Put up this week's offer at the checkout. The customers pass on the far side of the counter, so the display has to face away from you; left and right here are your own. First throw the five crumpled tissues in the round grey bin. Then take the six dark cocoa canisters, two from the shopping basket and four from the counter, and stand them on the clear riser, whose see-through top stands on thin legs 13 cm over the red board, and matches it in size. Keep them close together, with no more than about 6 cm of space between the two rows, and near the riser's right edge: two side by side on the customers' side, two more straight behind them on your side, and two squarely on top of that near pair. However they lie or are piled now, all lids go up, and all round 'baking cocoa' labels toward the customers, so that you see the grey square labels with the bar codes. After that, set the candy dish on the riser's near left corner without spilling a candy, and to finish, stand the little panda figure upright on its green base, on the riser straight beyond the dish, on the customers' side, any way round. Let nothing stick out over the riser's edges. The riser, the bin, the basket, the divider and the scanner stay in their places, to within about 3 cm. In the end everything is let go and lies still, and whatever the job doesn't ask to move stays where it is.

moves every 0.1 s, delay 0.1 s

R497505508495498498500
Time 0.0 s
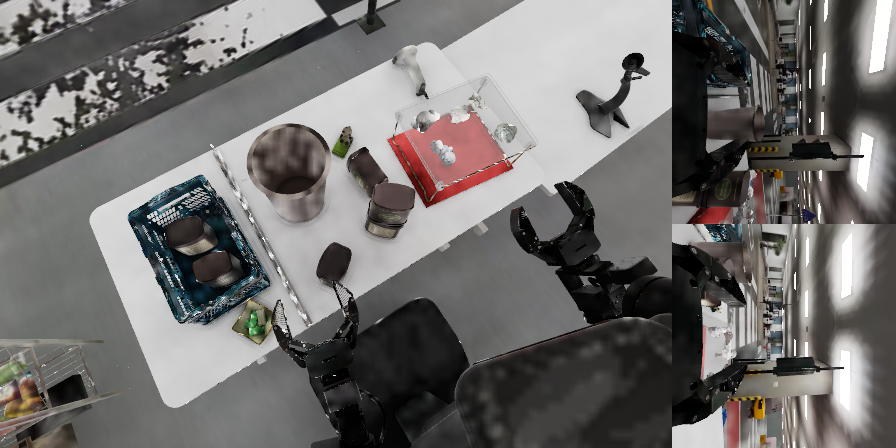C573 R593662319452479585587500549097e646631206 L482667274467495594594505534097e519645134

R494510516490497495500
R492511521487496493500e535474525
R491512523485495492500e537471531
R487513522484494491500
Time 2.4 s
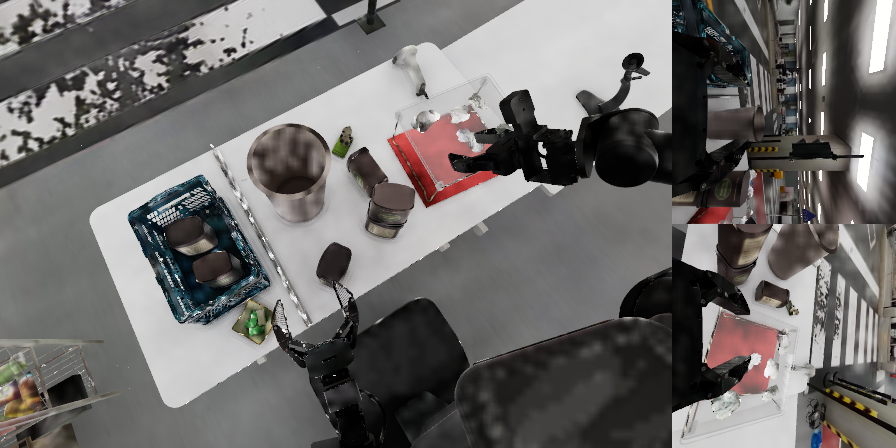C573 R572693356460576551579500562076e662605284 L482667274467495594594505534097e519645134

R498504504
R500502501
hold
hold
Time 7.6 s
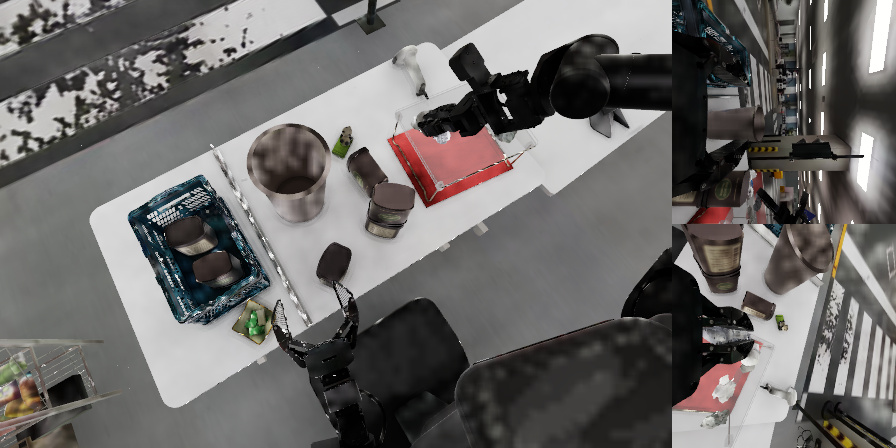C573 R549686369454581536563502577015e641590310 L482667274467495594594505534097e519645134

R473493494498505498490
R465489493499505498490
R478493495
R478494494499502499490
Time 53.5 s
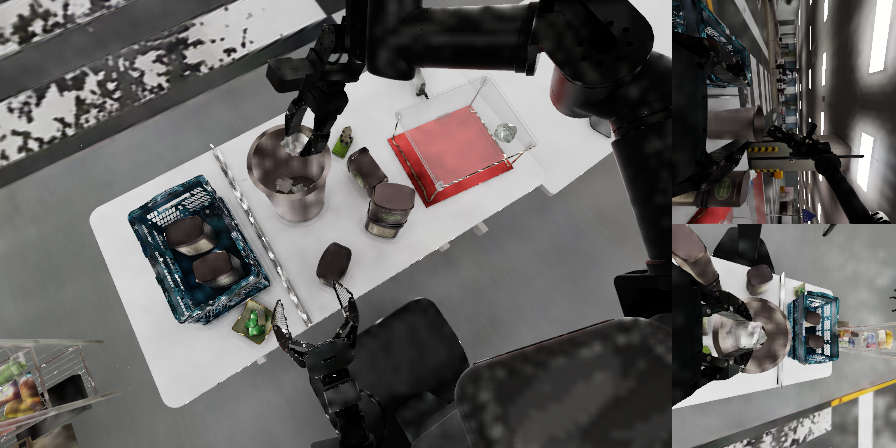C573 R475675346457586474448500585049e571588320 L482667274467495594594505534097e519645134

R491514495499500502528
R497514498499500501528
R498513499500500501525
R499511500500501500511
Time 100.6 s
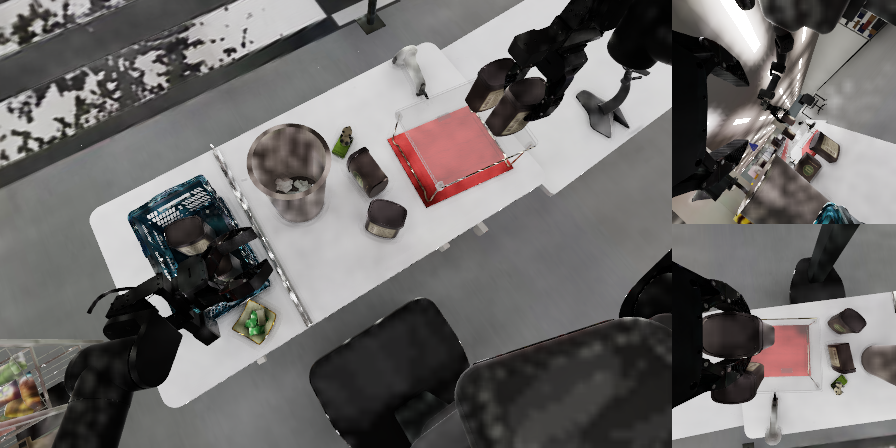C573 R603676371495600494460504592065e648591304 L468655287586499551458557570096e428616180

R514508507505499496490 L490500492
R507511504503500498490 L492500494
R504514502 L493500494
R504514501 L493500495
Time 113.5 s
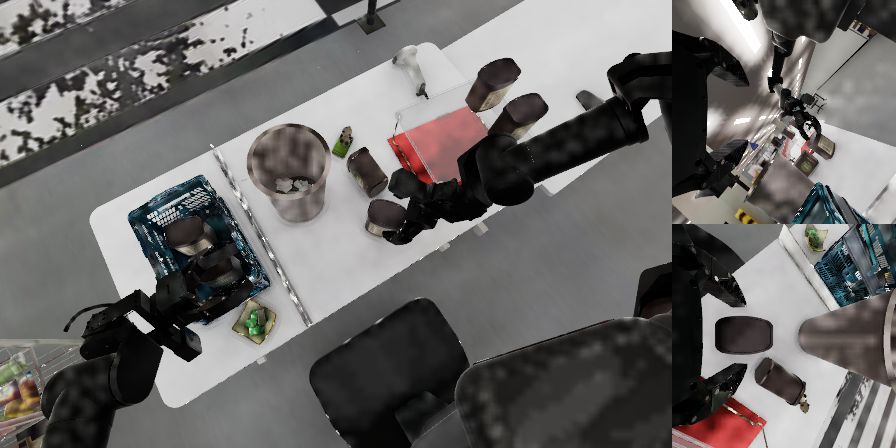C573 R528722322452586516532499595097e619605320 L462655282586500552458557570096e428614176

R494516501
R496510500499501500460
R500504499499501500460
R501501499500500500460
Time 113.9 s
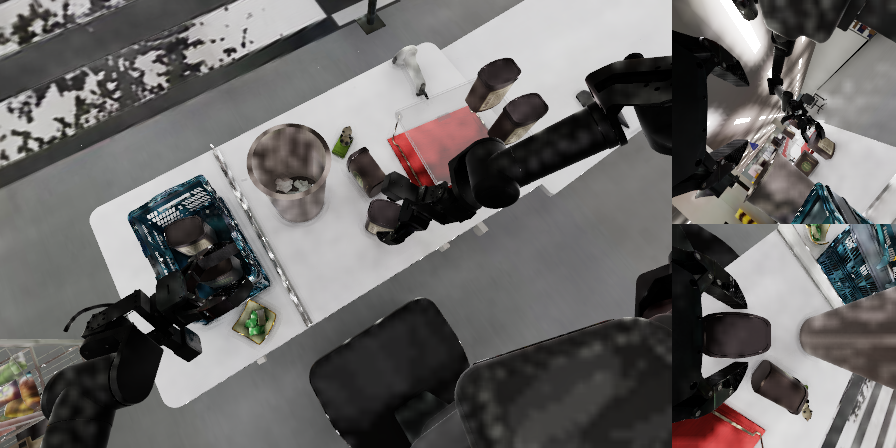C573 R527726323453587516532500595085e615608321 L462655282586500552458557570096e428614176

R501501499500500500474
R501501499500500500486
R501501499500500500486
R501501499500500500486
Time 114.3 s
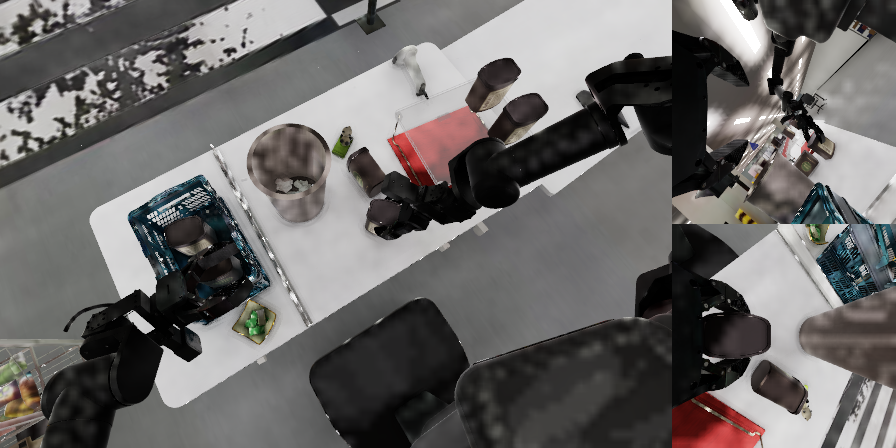C573 R527726323452586516532500595065e616607321 L462655282586500552458557570096e428614176

R501494499
R501488499
R499478500
R498472501
R497481501
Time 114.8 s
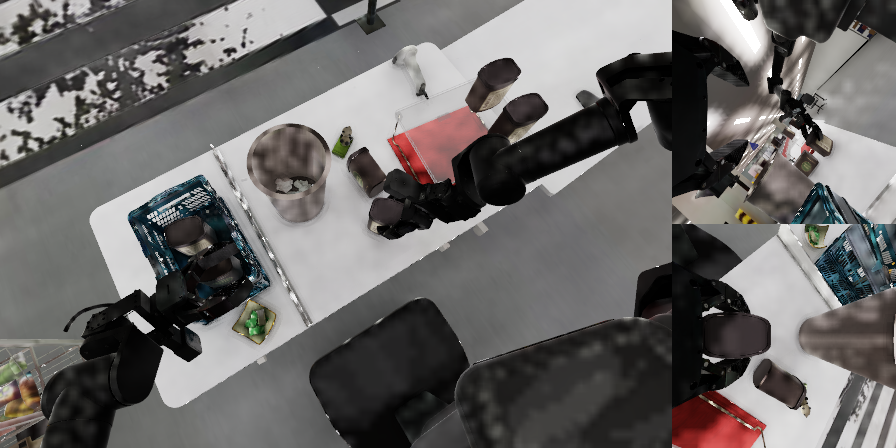C573 R528721322453587516532500595065e618605321 L462655282586500552458557570096e428614176

R496492501
R499498500
R499498500
R499498500
R499498500
R499498500
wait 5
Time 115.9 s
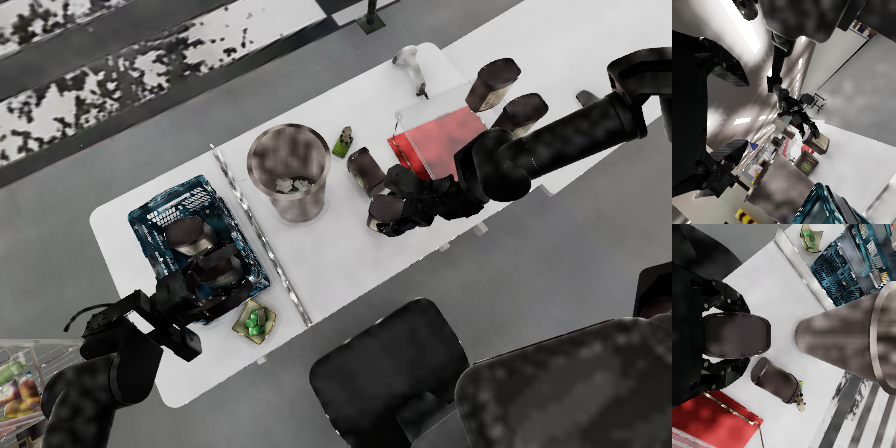C573 R527718323453586516532500595065e619603320 L462655282586500552458557570096e428614176

L497504502496495500500
L494508504493490499500
L494512504490488498500
L495514504489487498500
L495514504489486498500
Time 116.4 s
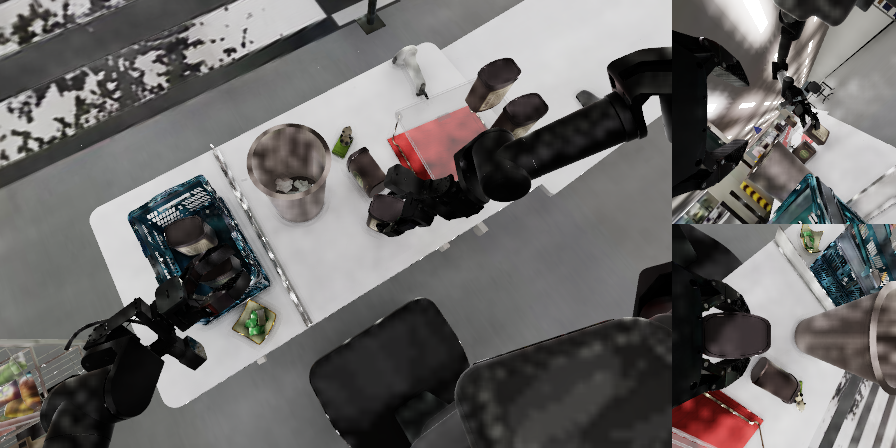C573 R527718323452586516532500595065e619603320 L458659285575506566447566553096e428611171

L495514504489486498500
L495514503489486498500
L495513503488486499500
L495513503488486498500
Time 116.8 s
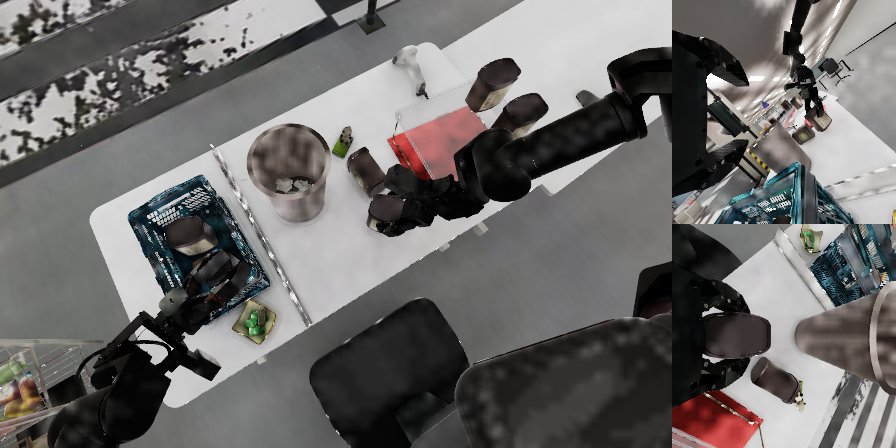C573 R527718323452586516532500595065e619603320 L453665287558518580439574528096e429608165

L496512504489486498500
R501490503499497500490 L495513504489486498500
R503481506499495501490 L496512504489487498500
R503474511499494503490 L495512504489487498500
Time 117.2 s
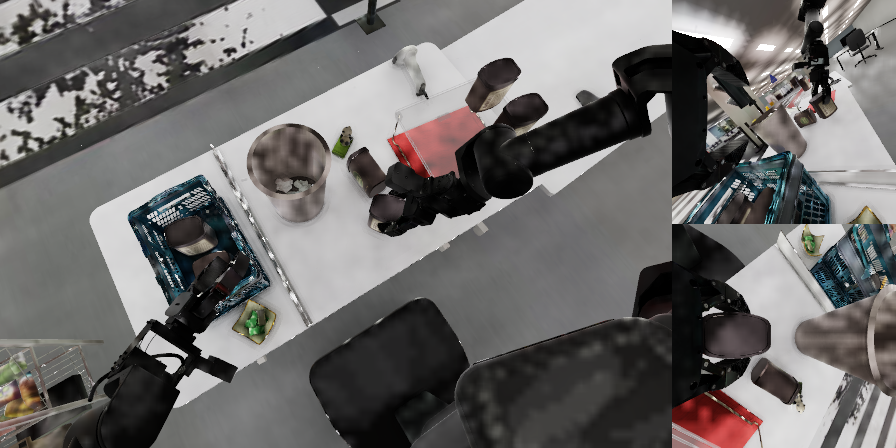C573 R527715323452587514530501595065e621601320 L450670289542529586437578504096e430606162

R506473510499493502490 L495511504489486498500
R507470513500493502490 L494511504489486498500
R506468513499493503490 L495511503489487498500
R508469514499493502490 L494511504488486498500
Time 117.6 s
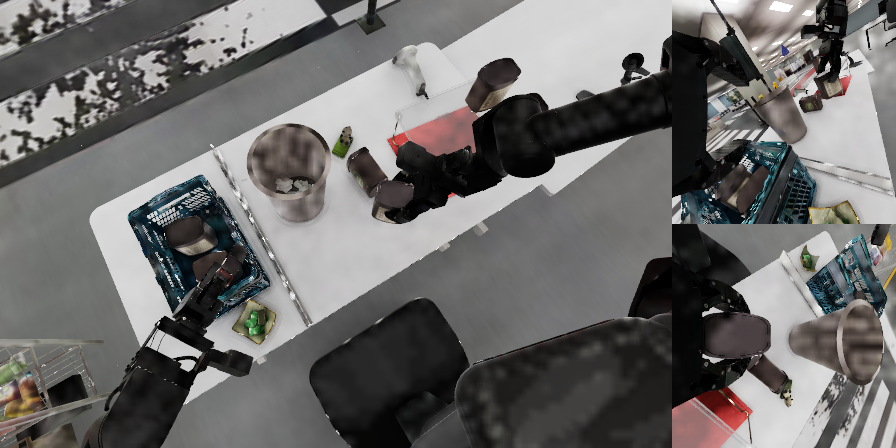C573 R530704327448585507519504598065e628595317 L446676290524544587441578477096e430605160

R509470515500492502490 L495510505488486498500
R510471516500492502490 L496508506489487498500
R511472516500493501490 L494509505490487498500
R513474518500494501490 L493509505489487498500
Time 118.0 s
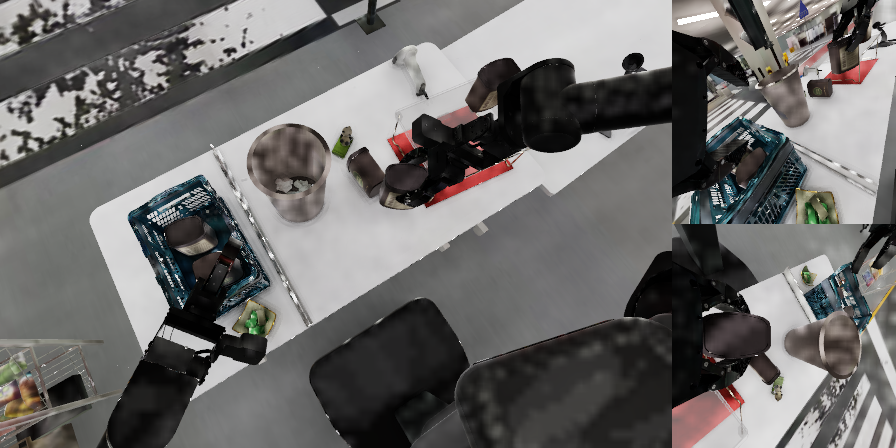C573 R534692332446584499507506600065e636591313 L442682291507559580451572451096e430607163

R513475519500493501490 L494510505488487498500
R516479520501494501490 L493509506489488498491
R518481520501494501490 L493510505489488498491
R521485519500494500490 L491509505489486498493e499518519
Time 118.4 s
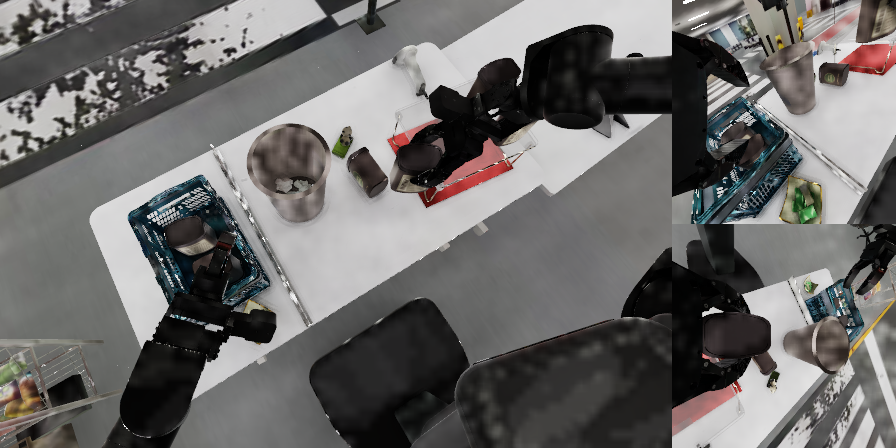C573 R540682338445583493496506600065e641589309 L438688292494573568465562430093e429611169

R522487521501494500490 L492509505489486498500e500519521
R524490521501494500490 L493510503488486498500
R526492521501494500490 L493509502488487498500
R528496521501494500490 L493506504489487498500
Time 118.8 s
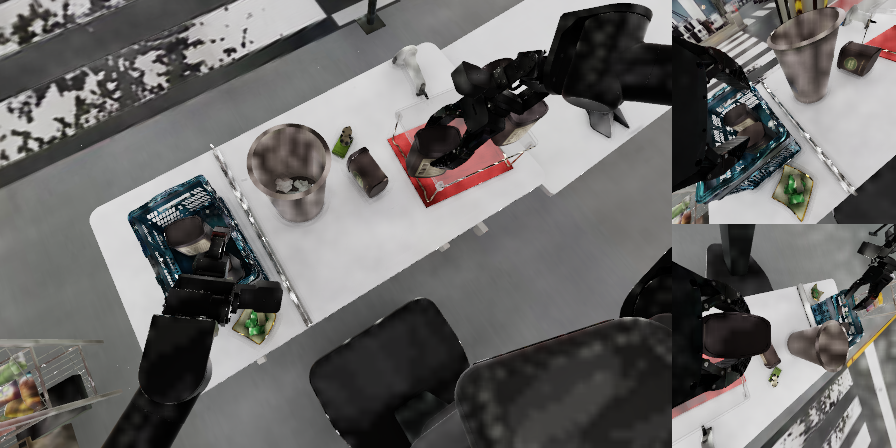C573 R549677345446583487485505599065e645590306 L435693292484585550483548414088e429617178

R530499520501494500490 L492505503489486498500
R532500519501494499490 L494504503489485498500
R533500519501494499490 L494504502489485499500
R533499519502493498490 L495505502489486499500
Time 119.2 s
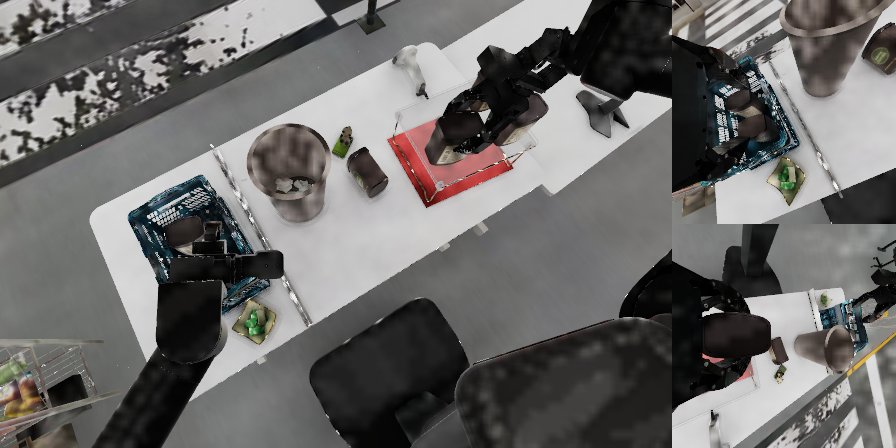C573 R561676352448584483475504597065e648592304 L432695292477593530503532405088e430622190

R534500519502493498490 L495506501489486499500
R532503516502494498490 L494506500489485499500
R532507514502494498490 L495506500489486499500
R520507508501496498490 L496503501493492499500
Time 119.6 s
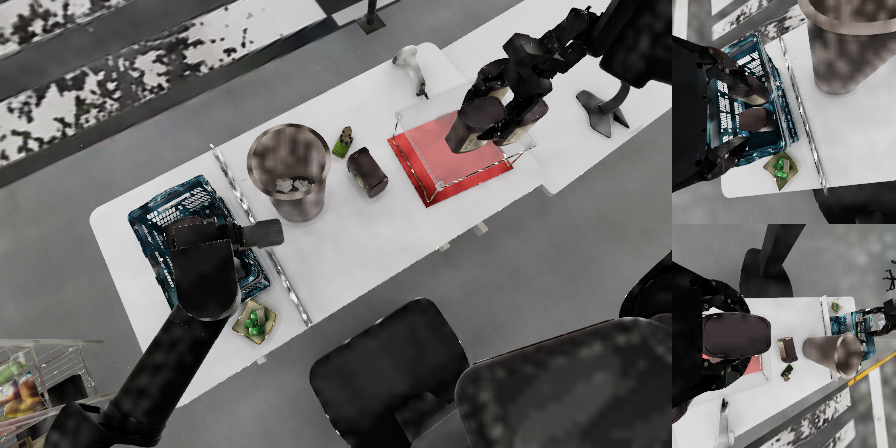C573 R574676359452585481464501593065e649593303 L430698291475596509524515404088e433625204

R516511507501498498490 L495507500493491500500
R513513505501496499490 L494512498491488499500
R513513504 L496510500493492499500
R508511501 L494508499497496500500
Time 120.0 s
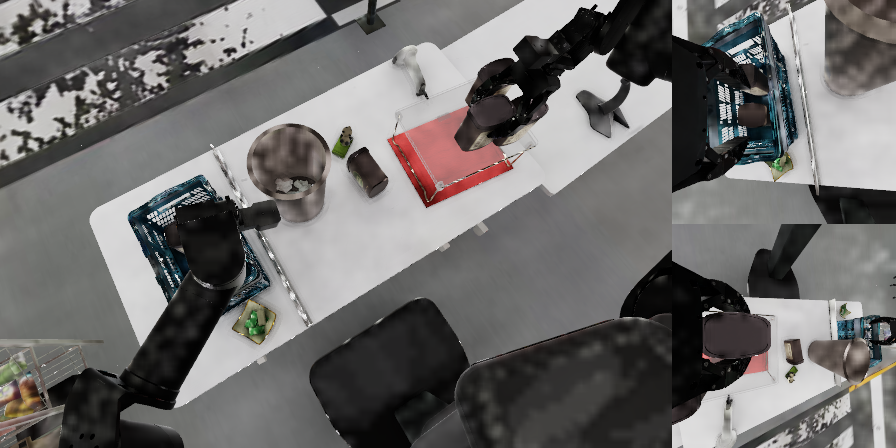C573 R580680362454586480460500591065e648593304 L428702291476597493539503408088e436626213

R504510500 L497509499498498500500
R503509500 L499510499e501496507
R503508500 L499509499499499500500e500495506
R502507500 L496506500
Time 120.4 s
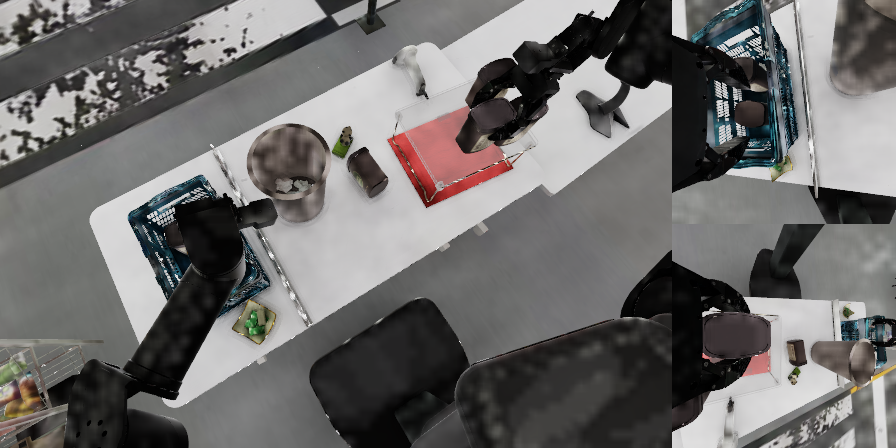C573 R581682362454587480460500591065e647593305 L427705290477597491540501409088e437626216

R502507500 L498507500499499500500
R502507500500499499490 L499507500499499500500
R503507500 L500507500499499500500
R502505500 L500505500
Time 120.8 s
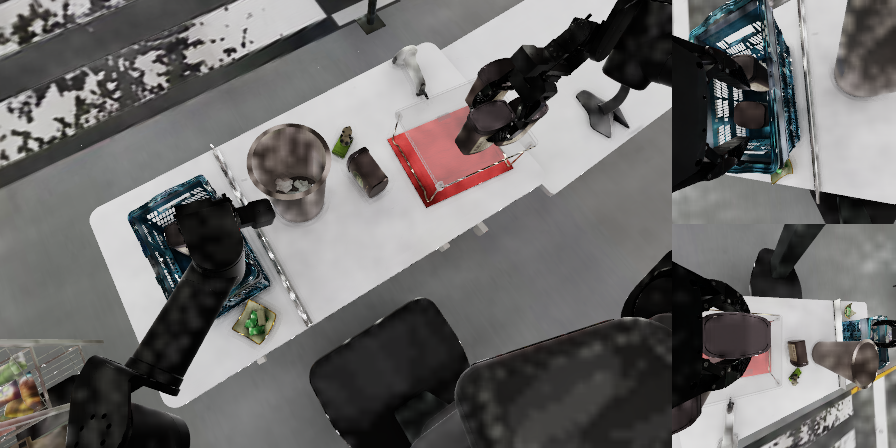C573 R581684362454587480459500591065e646594306 L426708290477597489542500409088e438626217

R502503500 L501502500
R501502500
R502501500
R502501500
R501501500
R501501500
R501501499
R502501499
R502501500
R501501500
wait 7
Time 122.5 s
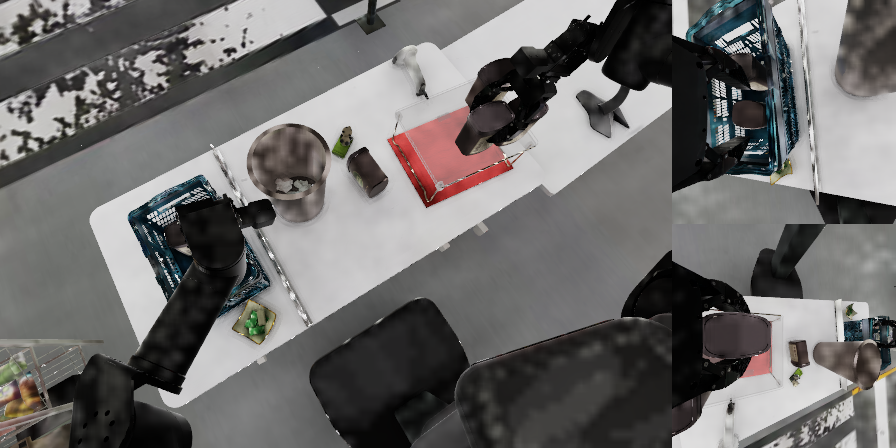C573 R581685362455587480459500591065e645594306 L426708290477597489542500409088e438627217

hold
R500507500 L498513497500503500500
R500514500 L496526495500506500500
R504515501 L493534491499503500500
R507512502 L491535492
R505509503 L493526495
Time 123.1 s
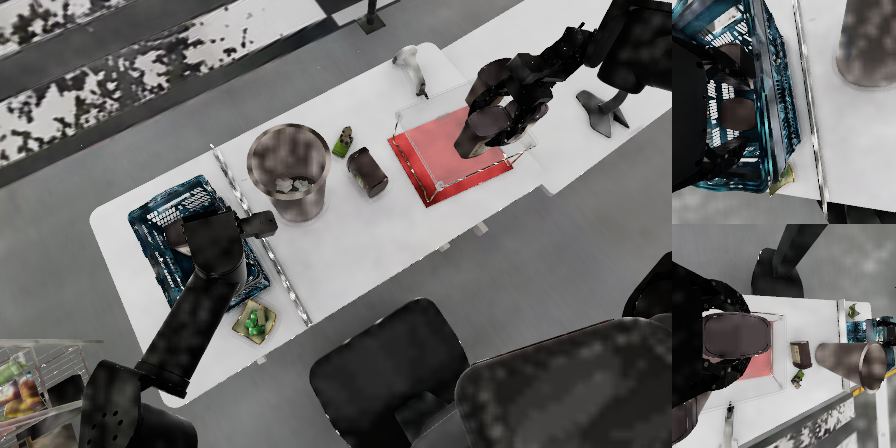C573 R582689362455587479458500591065e644594307 L425719289476597491538500407088e439630216

R503506501 L494517496
R501503500500500499517 L496507499500500500462
R500501501500501499517 L498502499500500500462
R499500501500500500514 L499500501500500500468
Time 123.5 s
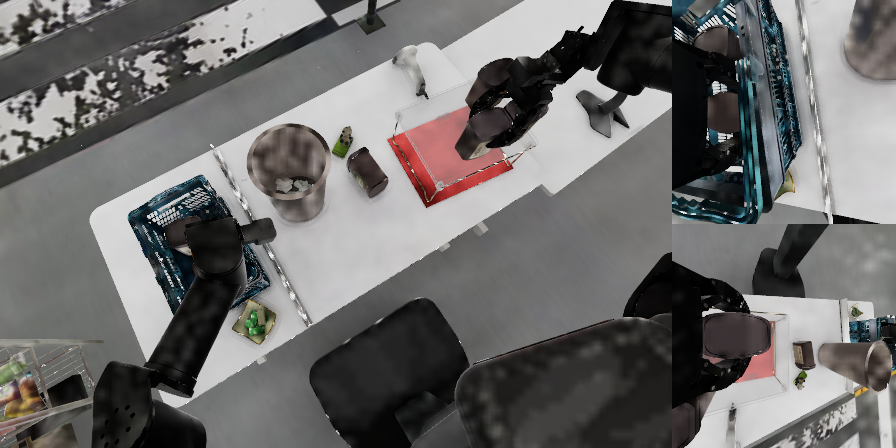C573 R583692363456587479459501591071e643595308 L423725287476597490538500407073e441632216

R499500500501500500506 L499500501500500500486
L499499500500500500485
L499499500500500500485
hold
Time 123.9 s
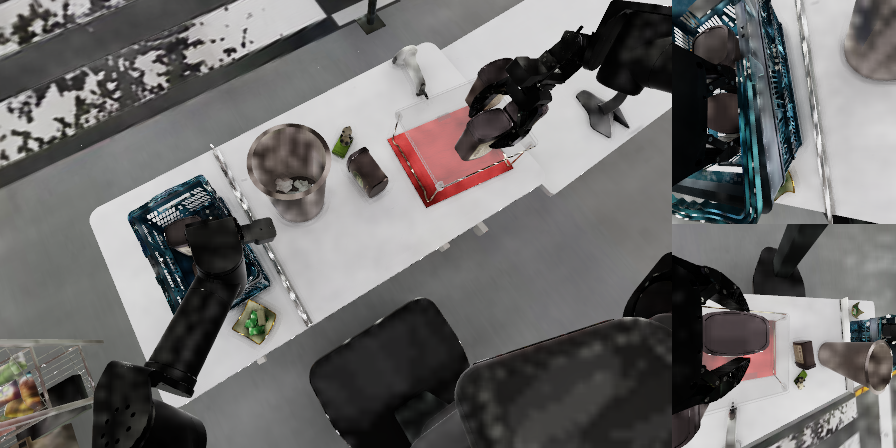C573 R583691363456587480459500591081e643594308 L423725287476597490538500407065e441632216

hold
L499493500
L499487500
L497477502
L497472502
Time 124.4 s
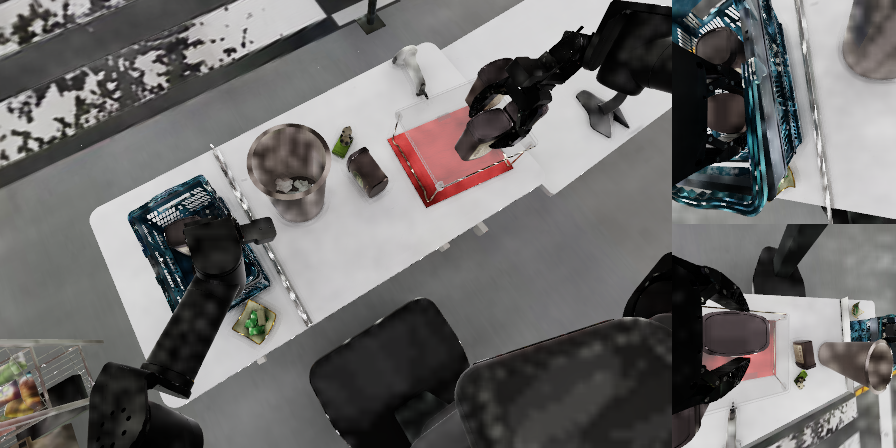C573 R583692363456587480459500591081e643594308 L424721287477597489538498407065e439631215

L497473503
L498483504
L498486503
L498486502
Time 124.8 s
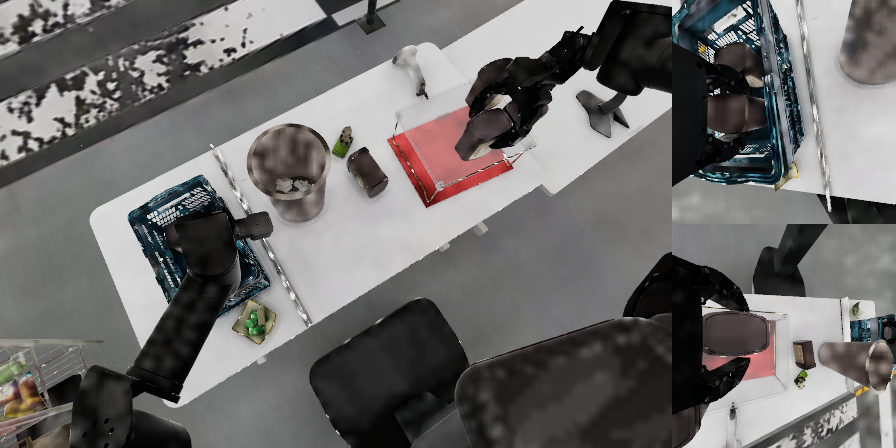C573 R583692363456587480459500591081e643594308 L424714287477597489537499407065e437628214

L497485503
L497487502
L497489502
L497490502
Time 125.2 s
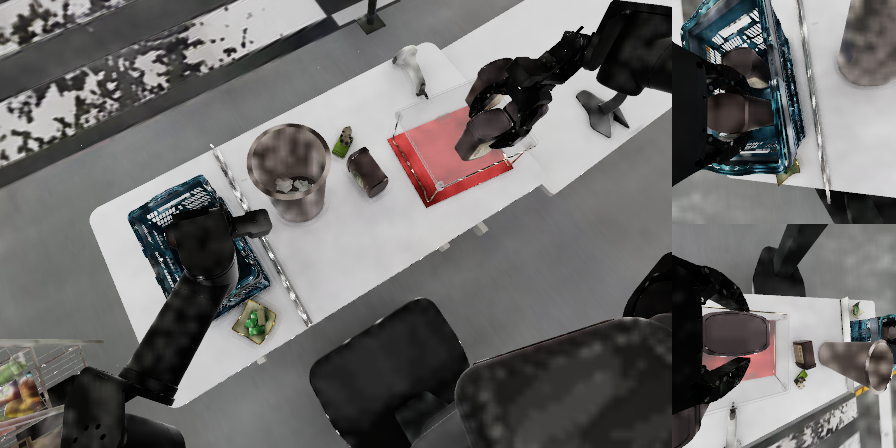C573 R583692363456587480459500591081e643594308 L424710287477597489537499407065e436626214

L498489502
L497489502
L497492503
L497495502
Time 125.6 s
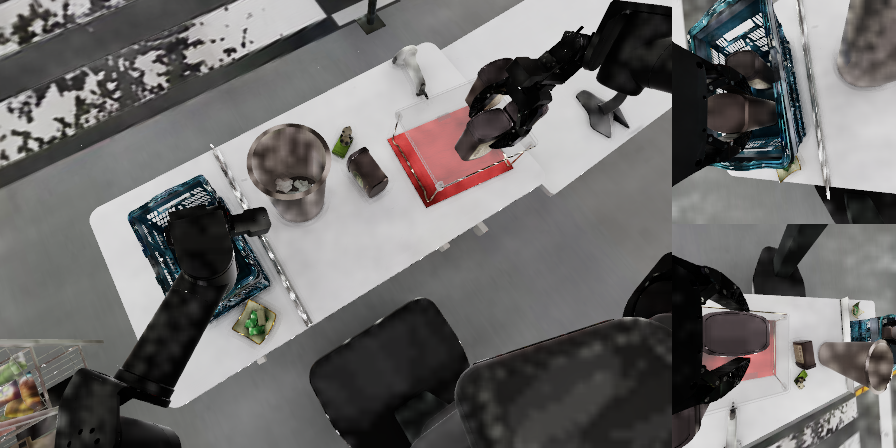C573 R583692363456587480459500591081e643594308 L424707287477597489537499407065e436625213

L498496502e498494501
L498497502e498494501
L497497502
L498498501
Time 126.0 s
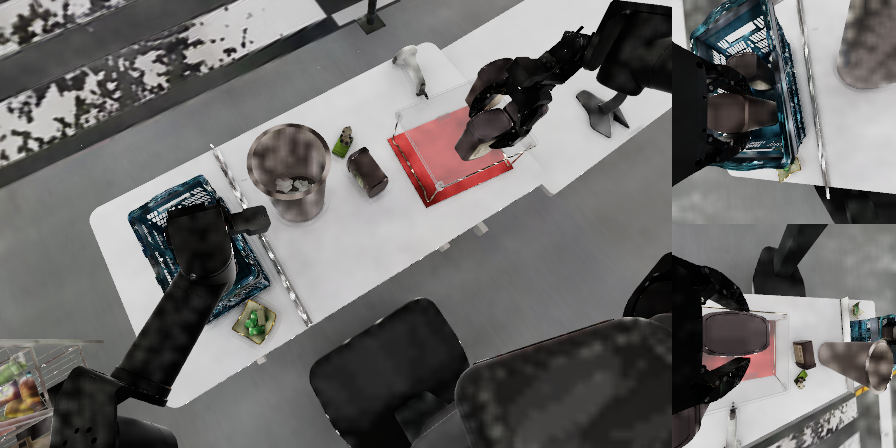C573 R583692363456587480459500591081e643594308 L424707287477597489537499407065e435623214

L498498501
L498498501
L498498500
hold
hold
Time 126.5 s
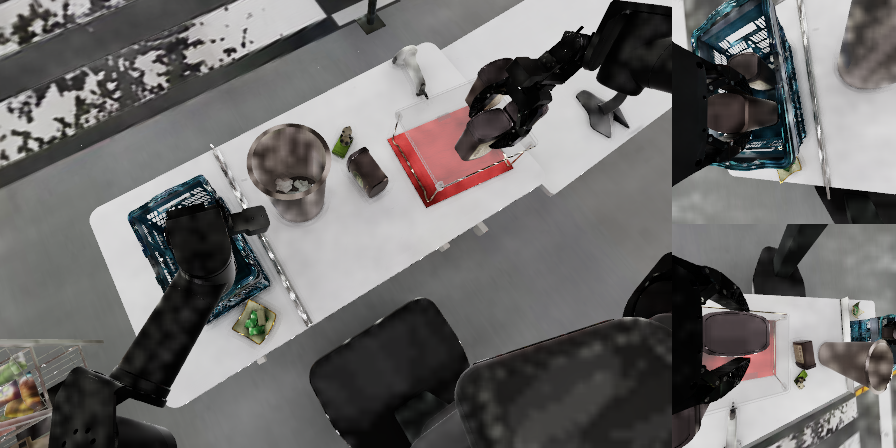C573 R583692363456587480459500591081e643594308 L423706287476597490538499407065e435623213

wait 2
R503494501 L499485501
R506489503 L499470500501501501490
R504490503 L499474502
R507483505 L497472500507504503490
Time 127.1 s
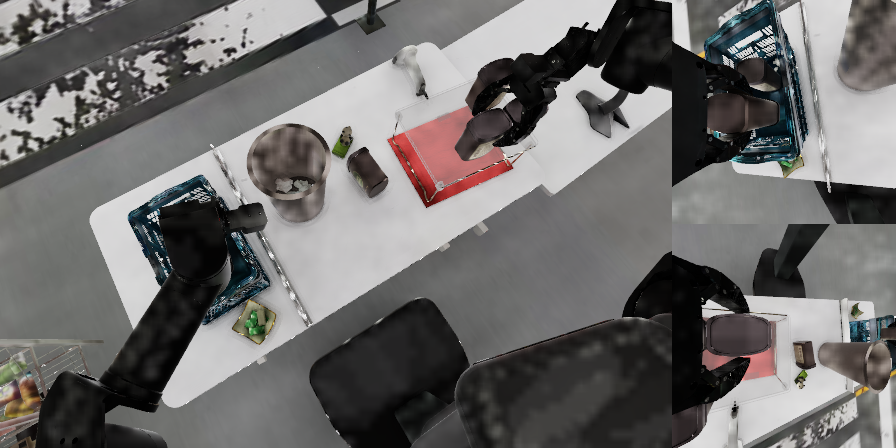C573 R584689363456587480459500591081e645594307 L423699287475596490537500407065e433620211

R513473507 L495465497512506505490
R509466508497502501500 L495464498515508506490
R505465506495503501500 L501471500516510506490e490487463
R498468504492505502500 L506478500516509505490
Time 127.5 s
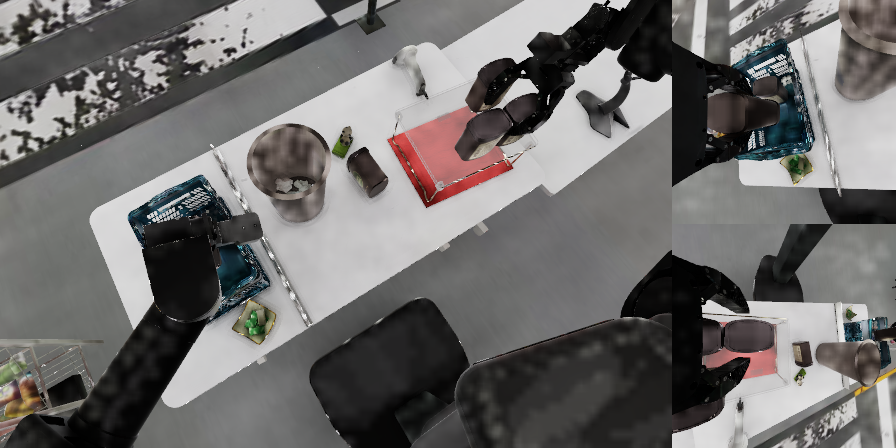C573 R589679364456587477460504592081e646593305 L420686287468594510528519406065e429616200

R491471501489507502500 L509480501515509505490
R485479498488506501500 L516481505515510504490
R480483495488506501500 L520481508516510502490
R479488493487506500500 L526482511516510501490
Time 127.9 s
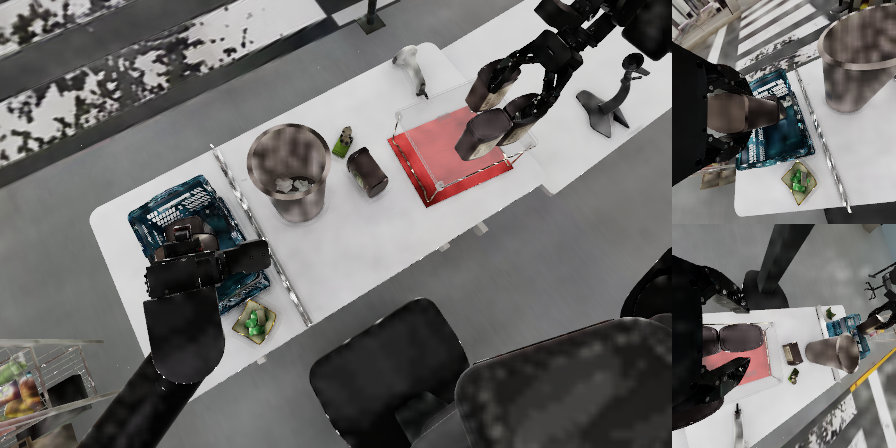C573 R584668364451581468468518593081e643590308 L424678289465586536513543411065e427613187

R478490492486505500500 L530483512515510501490
R486495495491502500500 L521491508509506500490
R486497495492502500500 L521492508508506499490
R481494492489504501500 L526489513512507499490
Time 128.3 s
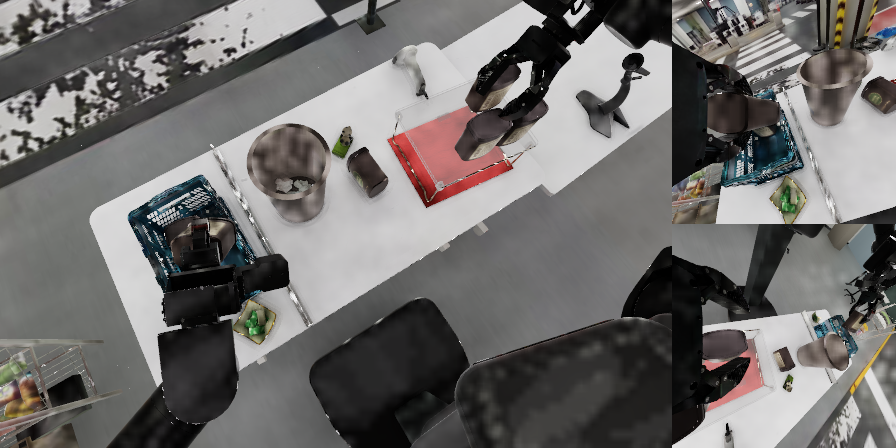C573 R576665361448575458474533591081e638588312 L433672293469578555503558419065e427613180

R482494493492503500500 L525491511510507500490
R482495493492503500500 L525493510509506500490
R475493490489503501500 L529491512511507499490
R479495492491502501500 L528494510509507499490
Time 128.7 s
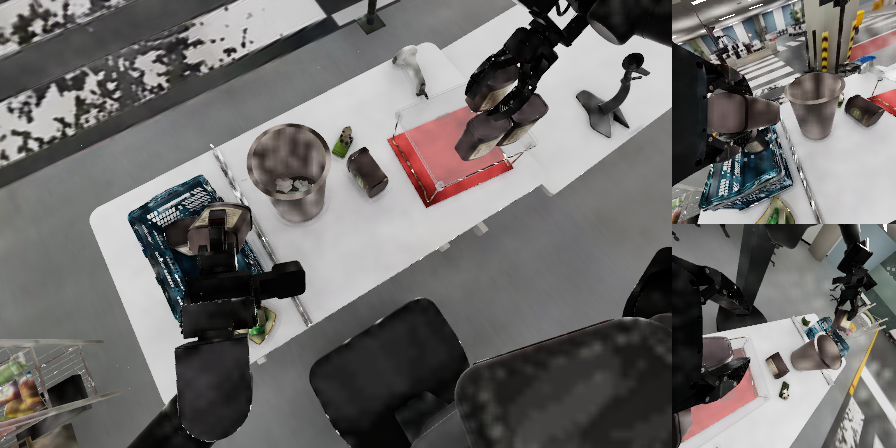C573 R568662358445568451478545587081e633587315 L443667298475568569496571429065e428614179

R479496492491503501516 L527494510510507499490
R474495489489505501516 L532493513513508499490
R479496491492503501513 L526496509509507499490e505513498
R479496490492503502506 L527497508509507499490e505514498
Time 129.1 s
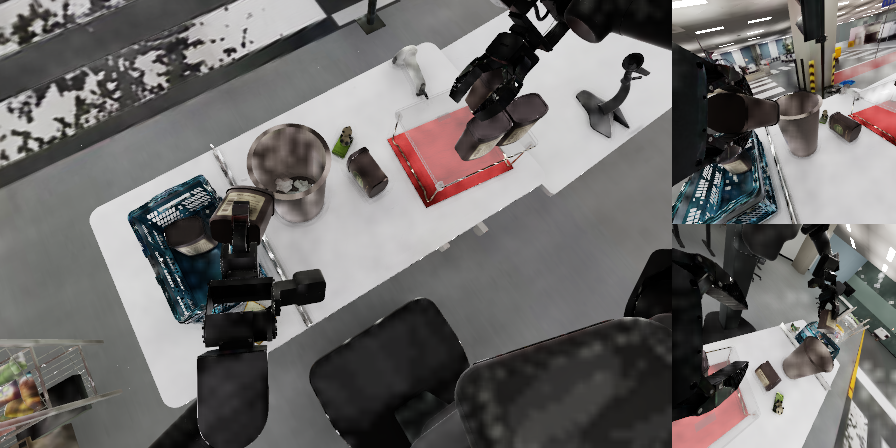C573 R558659354441559445482557580096e627587318 L456664303485555582490582443065e429618178

R472494487489505502500 L529492512514507500490
R479496490492503501500 L524497508509506500490
R480497490491503502500 L524501507509506500490
R475495489488505502500 L529494512514507500490
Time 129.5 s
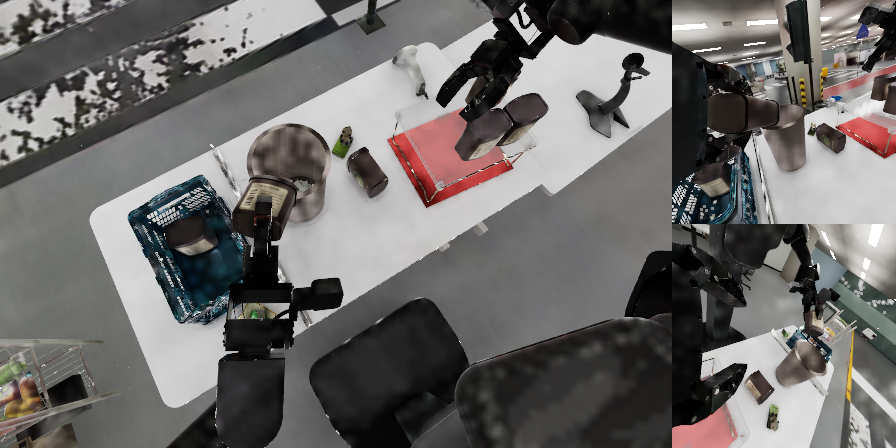C573 R549657349436549441484567573097e623588319 L465660308492539592485590460065e431623178

R482498492492503501500 L524500506508506499490
R484497495492502502500 L523501506508506500490
R481495494488503502500 L529496511514507501490
R485498494491502501500 L524500507509506500490
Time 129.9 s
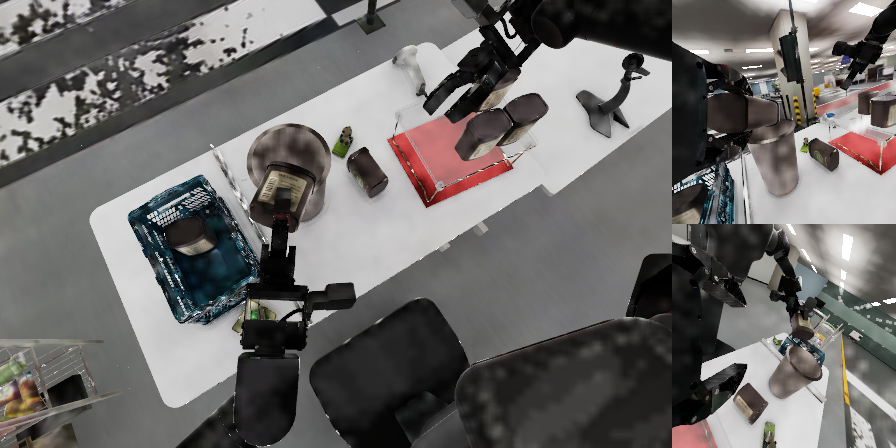C573 R540655346432538437486577562097e618590321 L476658312501522598481596479065e433628180

R487498496491501501500 L522502506508506499490
R484496495488501502500 L529496510513507500490
R487499496492501502500 L525501507509505500490e510519506
R488500496491501501500 L524503506509505500490e511519506
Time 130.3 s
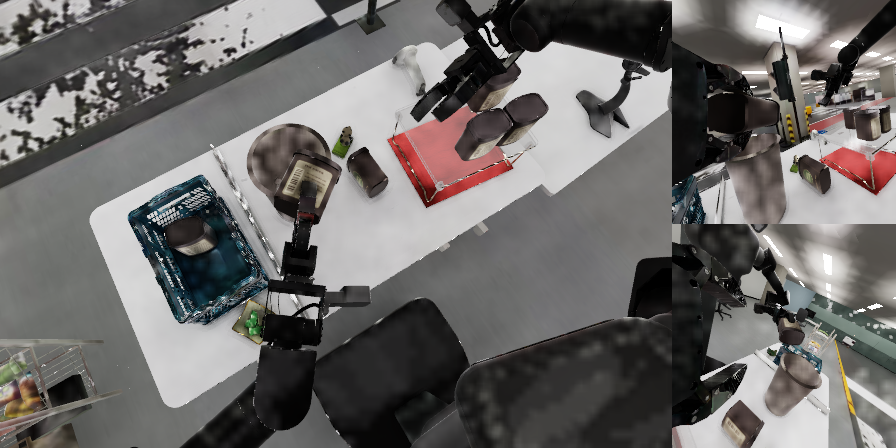C573 R535654344431529434485583553097e612592323 L485657315508510599480598492065e435633183

R484497495488501502500 L529497510513507500490
R486499495491500501500 L525499508509506500490
R489500495493500501500 L521502506508505500490
R487498494492500502500 L522499507510505500490
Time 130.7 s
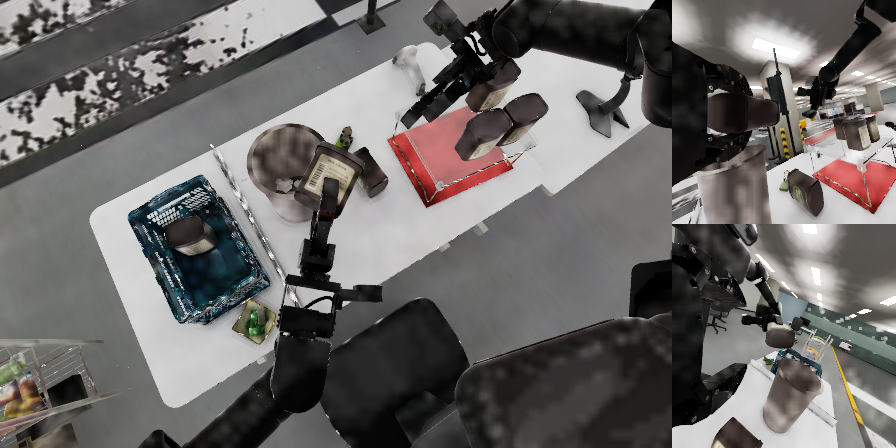C573 R530653342430519432484589542097e606596324 L494656318516495599480598508065e440640187

R487499492493500501500 L523501506508505500490
R490500494495500501500 L517502505506504500490
R491500494497500501500 L514501504505503500490
R491501493 L512500503504502500490
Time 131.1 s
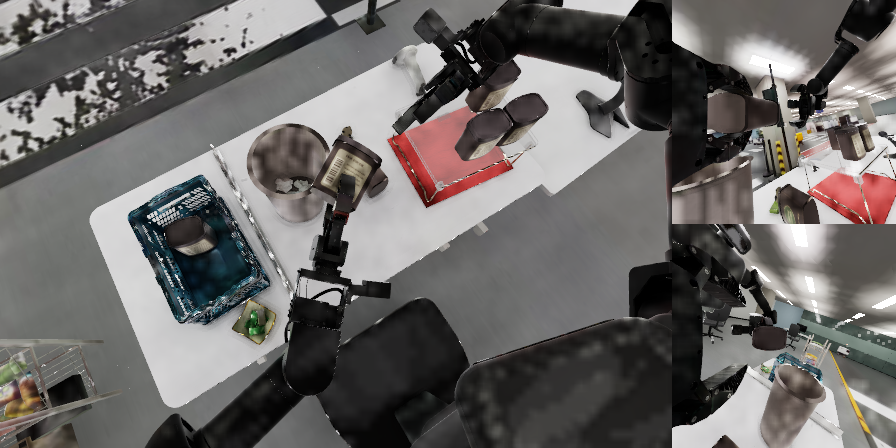C573 R526652340429512430482592534097e603598324 L502655320522484596481596521065e443644191

R492500493498500500500 L511500502504502500490
R493500494 L510501502503502500490
R493500494498500501500 L510501502503502500490
R493500494 L510500501503502500490
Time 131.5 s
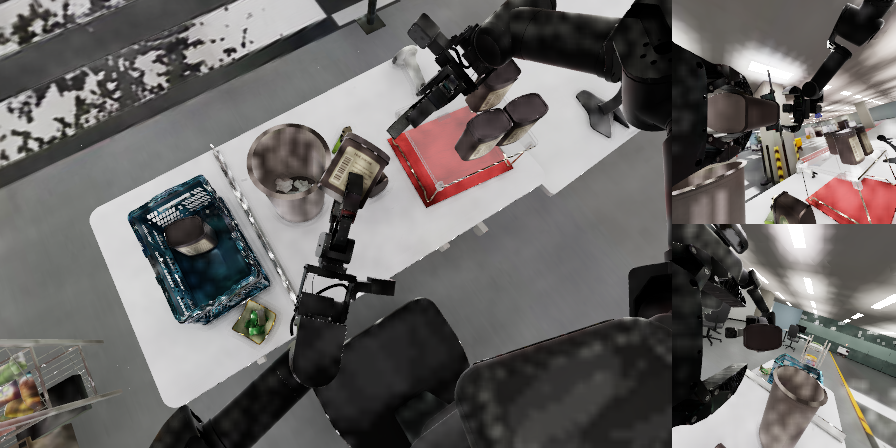C573 R523652337429510430482593532097e602598324 L506655322524478594481595527065e445646194

R493501494 L509500501503502500490
R495500495 L507500501
R497500497 L505501501
L503501500
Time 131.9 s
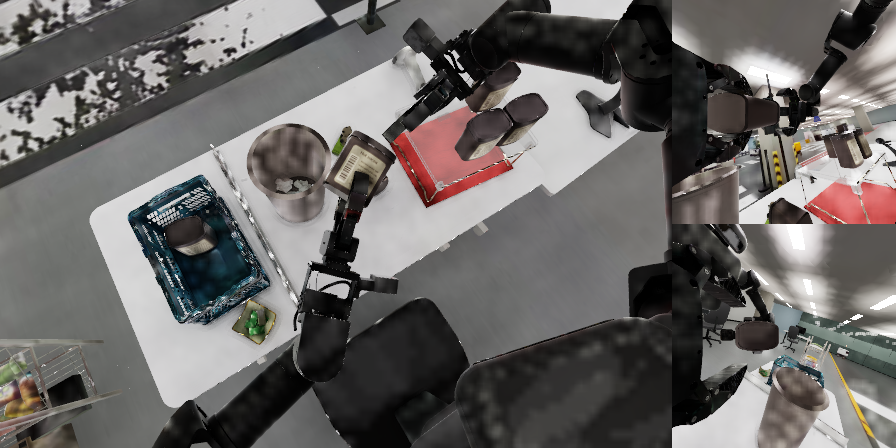C573 R521652336429510430482593532097e602598324 L508655322526476594482594529065e446647195

L502500499
L502500499
L502500499
L502500499
L502500499
L502500499
L502500499
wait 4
R489501491500498500500
R480503483500496499500
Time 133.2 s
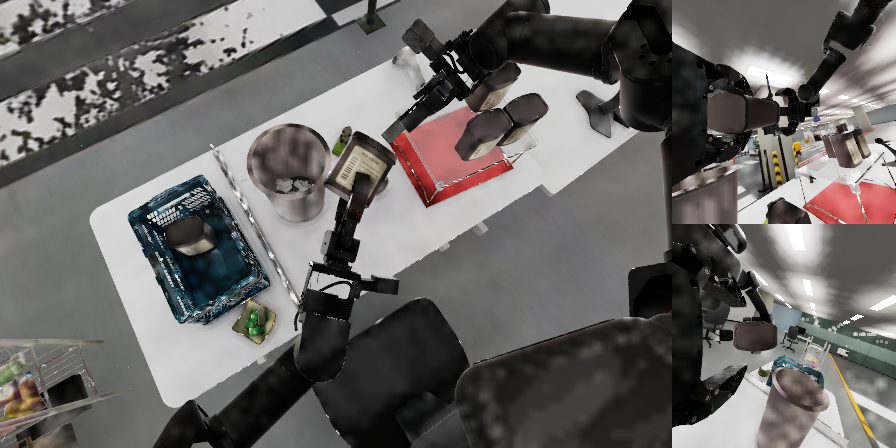C573 R520652335429510430482593531097e601598324 L508655322526476593482594529065e447648195

R484502484500496499500
R488502487
R489502488
R490501487
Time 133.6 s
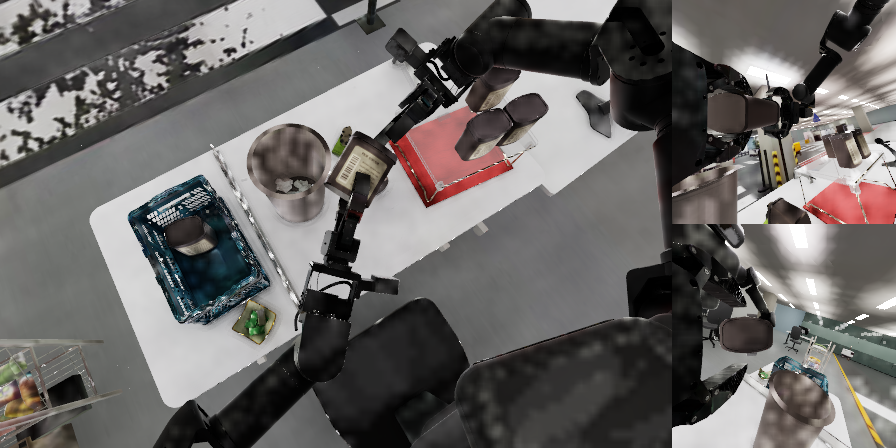C573 R514653330432510428481593531097e599598324 L508655322526476593482594530065e447648195

R492501489
R494500492
R496500494
R496501495
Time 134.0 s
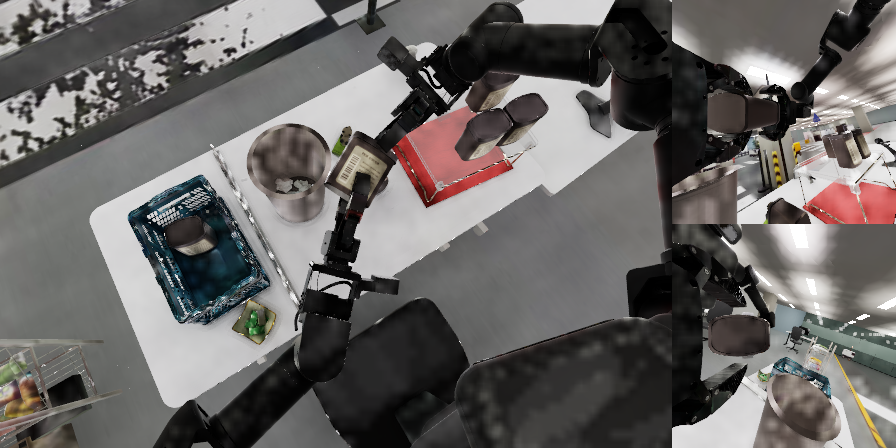C573 R510654325432510427481593531097e599598324 L508655322526476593482594530065e447648195

R495501495
R495501494
R495501493
R497500495
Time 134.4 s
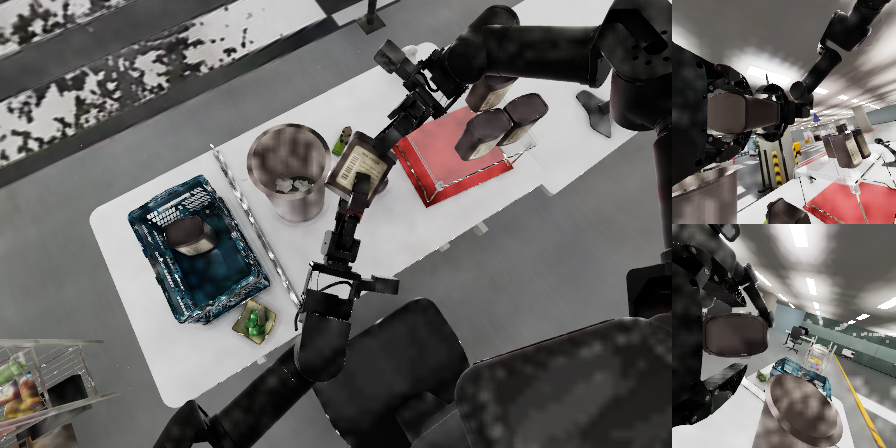C573 R509654324432510428481593531097e599598324 L508655322526476593482594530065e447648195

R500500498500500500460
R500500499500500500460
R500500499500500500460
R500500500500500500473
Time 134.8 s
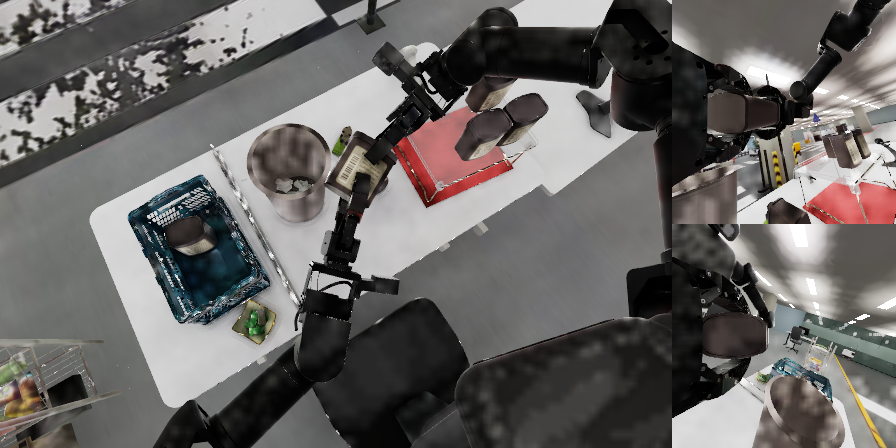C573 R508654323432510428481593531065e599598324 L508655322526475593482594530065e447648195

R500500499500500500486
R500500499500500500486
R500500499500500500486
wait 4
L500500501500501500532
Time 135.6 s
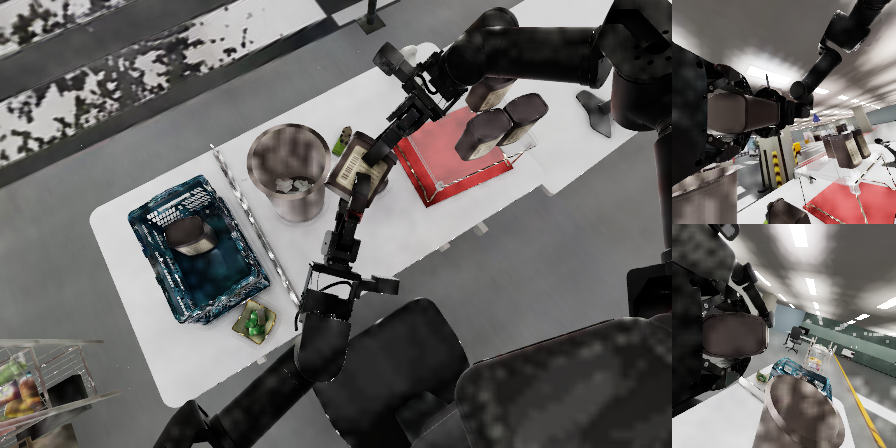C573 R508654323432510428481593531065e599598324 L508655322526476593482594530065e447648195

L500500501500501500532
L498501501500500500527
L497503500499499500511
L498503500
